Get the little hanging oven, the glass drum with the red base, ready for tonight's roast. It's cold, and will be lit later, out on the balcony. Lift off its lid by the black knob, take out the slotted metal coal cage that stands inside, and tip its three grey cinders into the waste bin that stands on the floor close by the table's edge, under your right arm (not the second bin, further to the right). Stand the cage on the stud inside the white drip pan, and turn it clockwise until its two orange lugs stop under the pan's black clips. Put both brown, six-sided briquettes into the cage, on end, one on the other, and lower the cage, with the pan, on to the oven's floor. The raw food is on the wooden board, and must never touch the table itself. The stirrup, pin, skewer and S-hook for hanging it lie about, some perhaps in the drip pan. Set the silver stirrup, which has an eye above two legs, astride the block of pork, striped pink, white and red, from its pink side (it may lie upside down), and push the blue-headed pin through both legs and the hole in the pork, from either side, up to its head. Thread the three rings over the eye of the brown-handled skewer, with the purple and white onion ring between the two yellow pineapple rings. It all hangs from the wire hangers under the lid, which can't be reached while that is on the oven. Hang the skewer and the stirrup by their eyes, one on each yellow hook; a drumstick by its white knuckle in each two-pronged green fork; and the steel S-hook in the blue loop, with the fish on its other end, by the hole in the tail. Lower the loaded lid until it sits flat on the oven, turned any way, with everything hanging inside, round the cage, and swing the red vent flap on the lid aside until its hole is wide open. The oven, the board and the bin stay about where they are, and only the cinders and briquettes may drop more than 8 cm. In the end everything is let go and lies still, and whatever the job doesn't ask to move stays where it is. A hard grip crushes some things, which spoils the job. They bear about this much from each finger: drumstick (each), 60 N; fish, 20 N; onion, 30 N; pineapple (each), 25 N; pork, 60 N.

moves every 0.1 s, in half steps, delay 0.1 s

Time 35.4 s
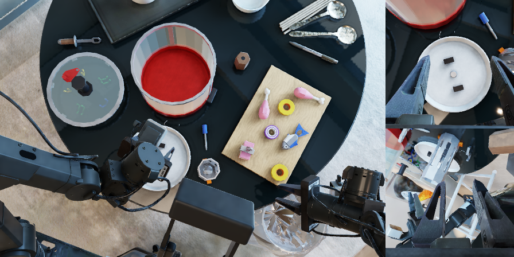C581 R547708248433570525512543410028 L478702279532578554586501449064

R492500503511488494500 L457484533501494497500
R491500503511488494507 L456488531502494499500
R489500506514486491507 L449488536
R485500506518484491500 L436486547500494500500
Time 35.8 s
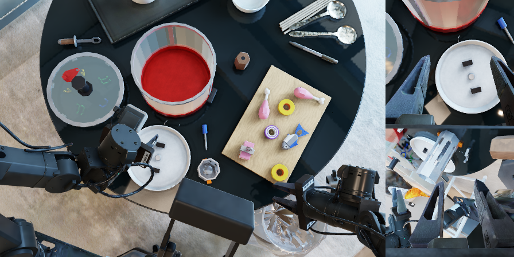C581 R544708249434571525524551417035 L467699287531577555587500451064

R491500503513488495500 L455484534501494497500
R492500501511488494500 L455486534502494499500
R491500503514484491500 L450486538502496499500
R485500506516482492500 L437482549502492499500
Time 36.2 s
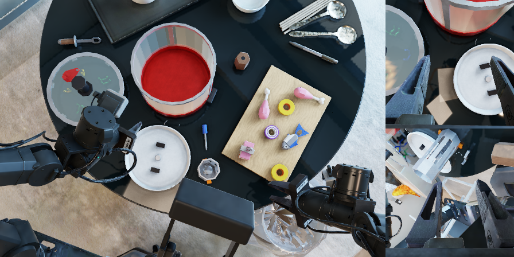C581 R543708249435572524533555424035 L459698293530577556588500453064

R489498506511490494500 L457484533502494499500
R491500505512490493500 L455486534502494499500
R489500504516484492500 L451484540502496499500
R487500505516482492500 L434480552504490500500
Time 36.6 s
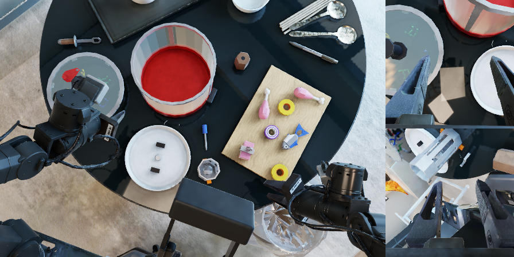C581 R541708250436573526542561433035 L450696300529577556589499454064

R491500503511488494500 L456484536504492499500
R489500504514484493506 L478492517
R483502506523478487506 L499496503
R479502508525474487506
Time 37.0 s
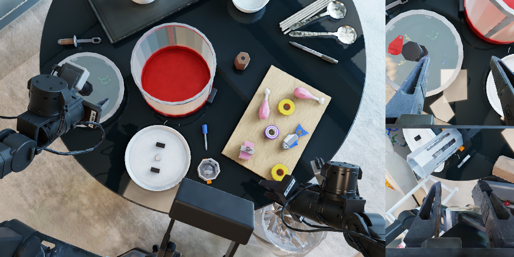C581 R539708251438574527554565446040 L444694304527577558591500458064

R477502506525472487500
R477502508525472487500
R477502506526472488500
R479502506526474488505
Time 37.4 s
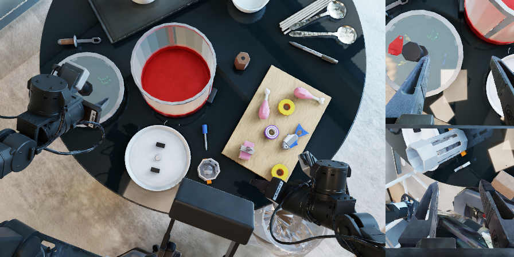C581 R534707252439574529568567471043 L444694304528576558591500458064

R479504506525474487505
R477504506525474487505
R476504505525472487500
R478504504523472487500
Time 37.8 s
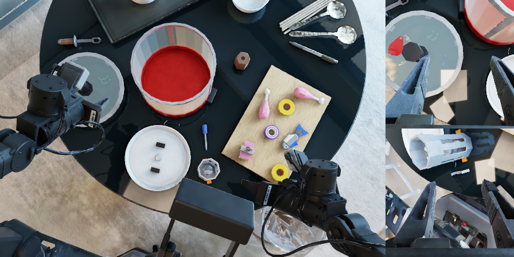C581 R531708253441574531577563497049 L444694304528576558591500458064

R479504506523474487500
R477504508525474487505
R477502506525472487505
R477504506525472487505
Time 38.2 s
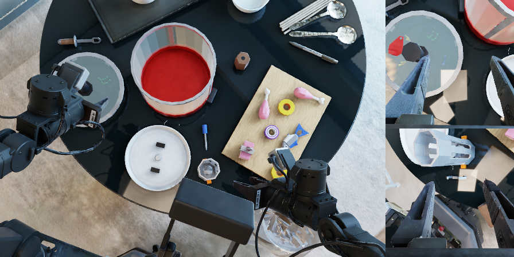C581 R527708255442574533581554523053 L444694304528576558591500458064

R477504506525474487500
R477504506525474487500
R476504505525474487500
R479504506525474487505
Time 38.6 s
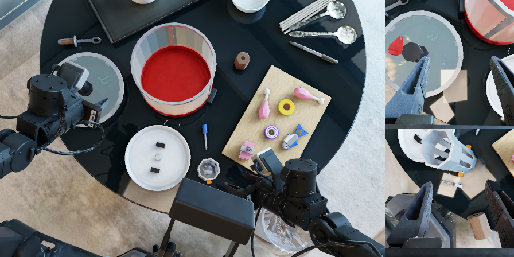C581 R523708256442573536579539547056 L444694304528576558591500458064

R479504506523472487505
R479504506523474487505
R477502506525474487500
R485502506516484492500
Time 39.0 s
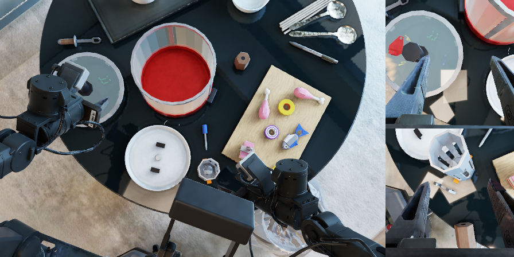C581 R519708258442572538571522567062 L444694304528576558591500458064

R486504503512486493500
R486504503515484490500
R484504504515484490500
R484504504514482493505
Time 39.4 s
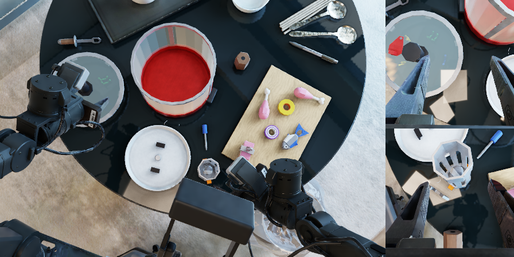C581 R516708258442571540565511575062 L444694304528576558591500458064

R484504504515482490505
R484504504515482490500
R490502502509490495500
R496502501
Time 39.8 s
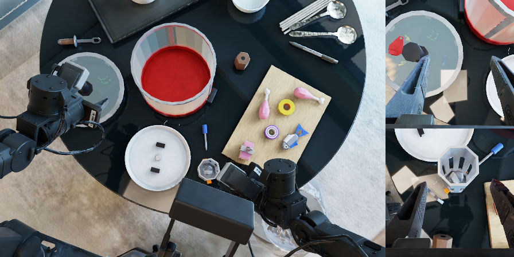C581 R514708259441571540556500583067 L444694304528576558591500458064

hold
hold
R490516508
R481528513
R477534513
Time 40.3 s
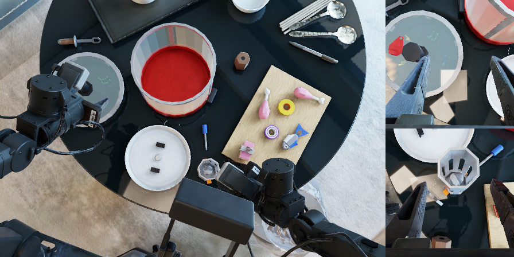C581 R512711260442571540556500583067 L444694304528576558591500458064

R484522508
R488516509502498499500
R489514510
R488514509
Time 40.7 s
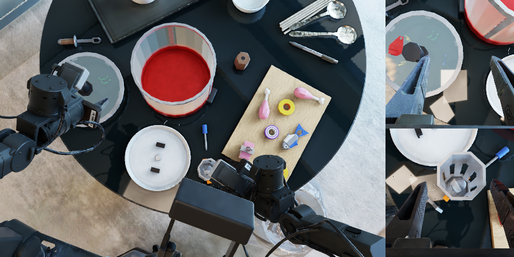C581 R510715261441571540556500583067 L444694304528576558591500458064

R493510505
R492506507
R490508508
R490512508
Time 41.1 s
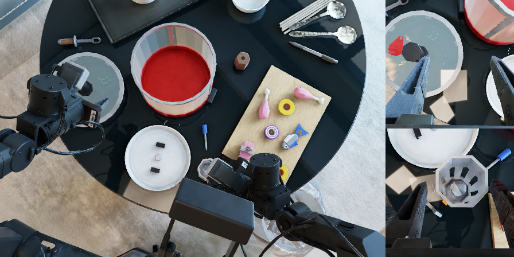C581 R508716262441571540556500583067 L444694304528576558591500458064

R491512505497502499500
R493508505497502499460
R495502504500500500460
R498502501500500500470
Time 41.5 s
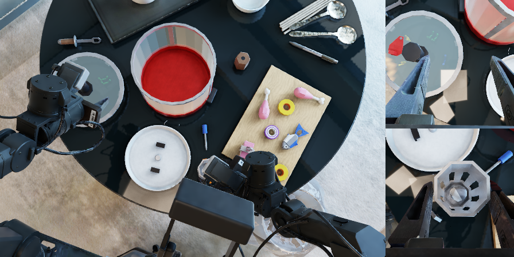C581 R507717263442571540556500583050 L444694304528576558591500458064

R500502500500500500475
R500502500500500500475
R501502502500500500475
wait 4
R500470500
R500440500
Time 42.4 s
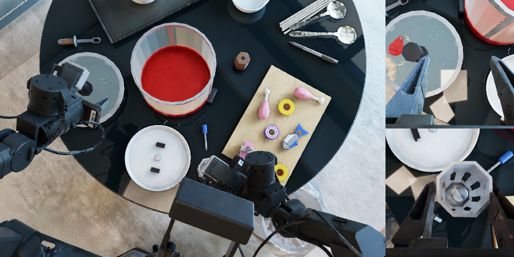C581 R507717263442572539556500583050 L444694304528576558591500458064

R512424491491506505490
R523416492487514511490
R537442484478518510490
R543466478472520510490
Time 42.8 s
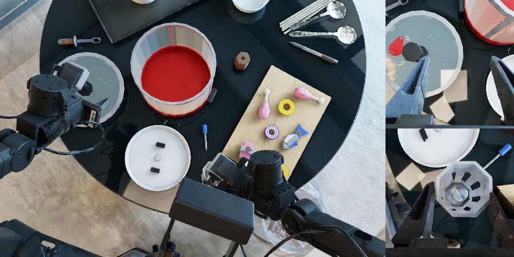C581 R511706259443575533561512578050 L444694304528576558591500458064

R548482474471522513490
R550484473473524512490
R547484472473524514490
R545488471474526516490
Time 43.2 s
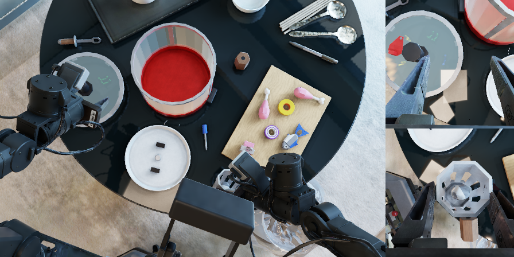C581 R520705252440576525572536560050 L444694304528576558591500458064

R545492473476528515490
R545492471478530517490
R545494471480530516490
R543498471481530518490
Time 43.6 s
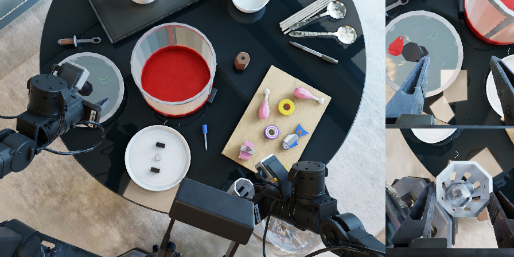C581 R528705248438574525576551540050 L444694304528576558591500458064

R542502474481530518490
R540504475481530518490
R538504475484530519490
R538506477484530519490
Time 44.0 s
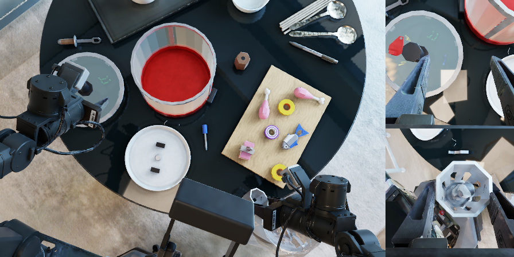C581 R535707243434570527575565516050 L444694304528576558591500458064

R538508477482530520490
R536512476480530520490
R532514477480530522490
R531514480482528521490
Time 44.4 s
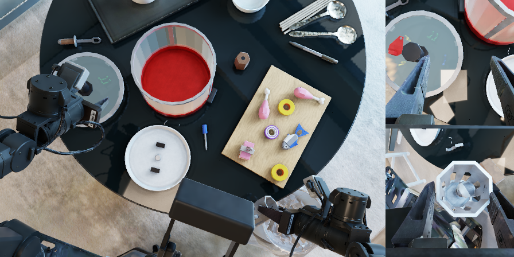C581 R542709238430563533564576490050 L444694304528576558591500458064

R519510487488516513490
R517510489488514513490
R513508489487514516490
R517510489488516513490
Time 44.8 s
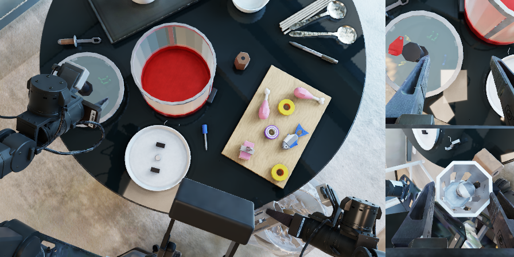C581 R546712237428560535556580478050 L444694304528576558591500458064

R510504492493510509490
R509502495495508508490
R507502495492510512490
R508506493490510512490
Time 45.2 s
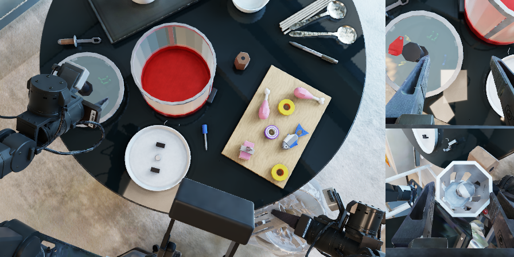C581 R548714235426557536548582468050 L444694304528576558591500458064

R508506493492510512490
R508506493492510512490
R504502494495506508490
hold
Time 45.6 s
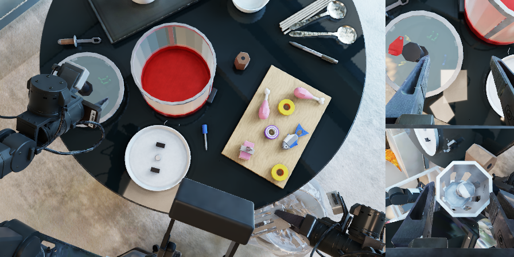C581 R549716234425555537542582462050 L444694304528576558591500458064

R500494500
R498492501
R497494499
R497494499
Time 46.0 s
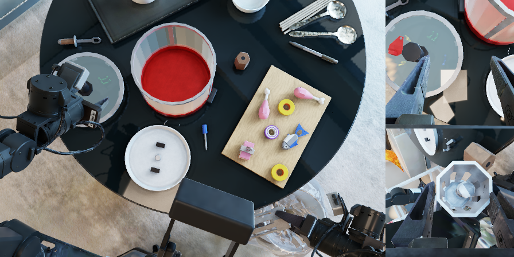C581 R549715234425555537541582461050 L444694304528576558591500458064

R500496500
hold
hold
hold
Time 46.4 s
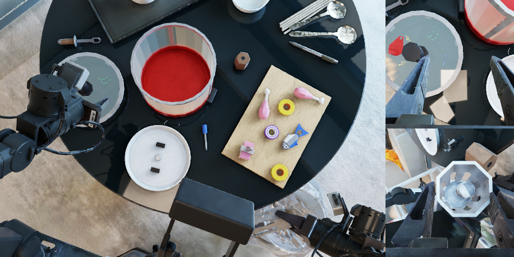C581 R549715234425554537541583462050 L444694304528576558591500458064

R509508497491508510490
R516518492482516520490
R521530488473518525490
R520532486471518526490
R522530490471516526490
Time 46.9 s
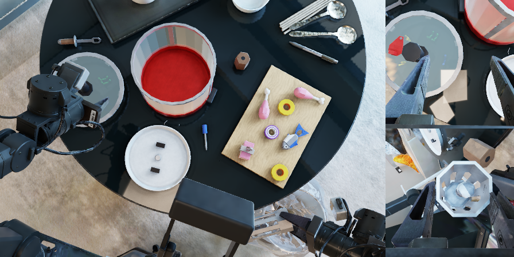C581 R552718232421548538523581447050 L444694304528576558591500458064

R520530490471516526490
R519530493469514526490
R516530492469512526490
R515530494468512529490
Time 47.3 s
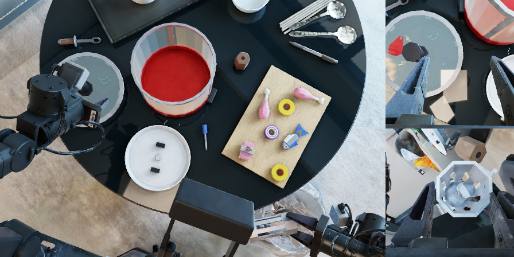C581 R555723230416540537504572431050 L444694304528576558591500458064

R513532495468510529490
R513532495467508527490
R511532496465508528490
R509530497465506528490
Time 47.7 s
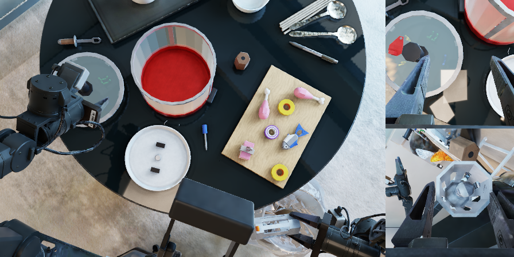C581 R558728229412532535487555418050 L444694304528576558591500458064

R509532497466504530490
R509532495465504528490
R507532495465502528490
R502520495478500517490
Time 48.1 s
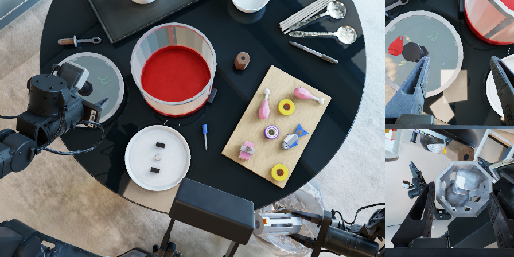C581 R559734229408522532476533409050 L444694304528576558591500458064

R501520497480498516490
R499516496478498517490
R499522496479498518490
R498518494480496516490
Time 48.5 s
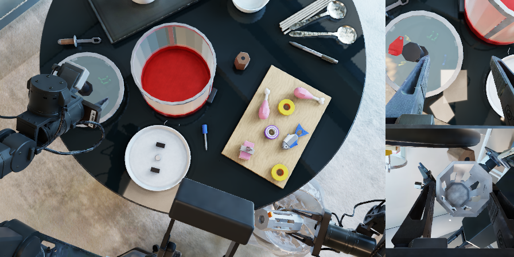C581 R560737229406515531472517406050 L444694304528576558591500458064

R498516494480496516490
R498516494480496516490
R498514494484498514490
R495510493491496510490
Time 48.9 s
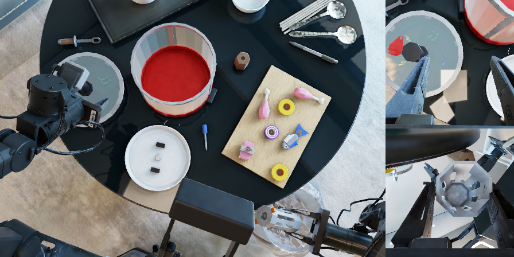C581 R560739229405511530471505405050 L444694304528576558591500458064

R496504495495496504490
R496500495
R496500495
R496498495
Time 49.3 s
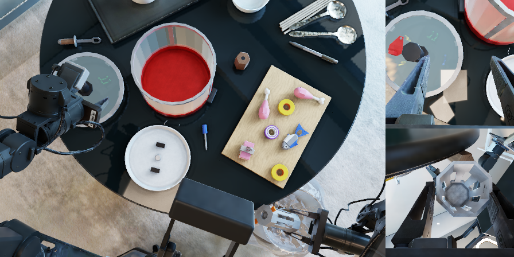C581 R560740229405510530471503404050 L444694304528576558591500458064

R496498495
R497500497
hold
hold
